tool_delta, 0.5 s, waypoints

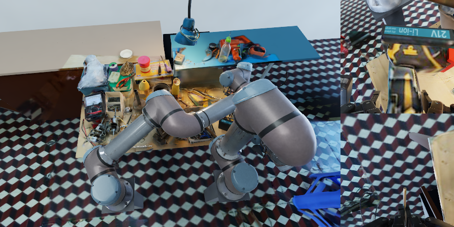R 524 981 494, 3 90 44, -98 -6 21, 4. L 396 937 527, 3 87 -49, -90 24 37, 66. Camera 1006, -1 86 50, 100 1 0

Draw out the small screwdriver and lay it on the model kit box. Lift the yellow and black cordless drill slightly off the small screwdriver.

R500499500500500500496 L493504513500500500460
